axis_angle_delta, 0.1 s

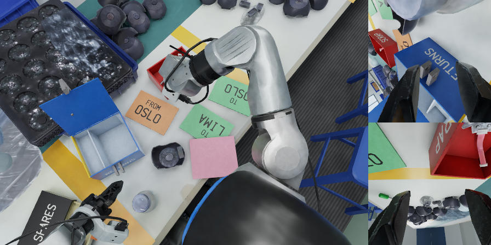R 280 -294 101, 5 -57 -82, 100 -2 7, 54. L 250 89 89, 4 -72 -69, 14 69 -71, 33. Camera 102 10 690, 18 -25 -95, -82 -57 0

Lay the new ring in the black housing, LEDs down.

right position: 0.0 0.0 0.0; gripper: 5.6
left position: 2.3 5.6 -2.3; rotation: 0.97 -0.22 0.00 19.2; gripper: 3.3
